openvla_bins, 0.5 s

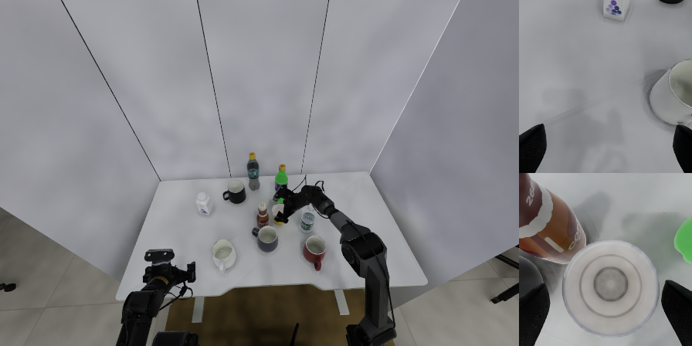R 100 170 939, -42 45 79, 49 -61 62, 89. L -273 312 700, -2 4 100, 100 -6 2, 99. Camera 891, -3 -69 -72

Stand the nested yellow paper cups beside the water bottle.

126 131 133 128 128 128 228 128 128 128 128 128 128 255
